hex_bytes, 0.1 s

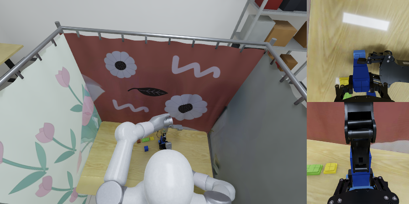R 117 1184 537, -22 21 95, 97 -1 23, 31. L 114 1134 546, 0 100 2, 22 2 -98, 31. Camera 1230, 2 77 63, 100 -3 0

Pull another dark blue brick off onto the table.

802809804800800800B907FF8037E0800800800B9B
